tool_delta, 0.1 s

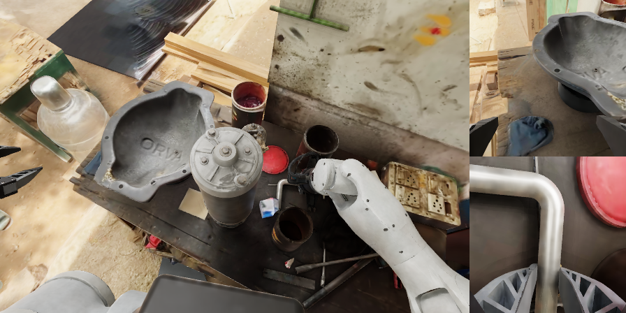R 219 769 305, -10 95 31, 11 -29 95, 17. L -479 522 261, 51 57 65, 79 0 -62, 80. Camera 797, 0 89 46, 100 0 0

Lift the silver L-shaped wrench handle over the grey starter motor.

R497501495500500500483 L505503504498500500500
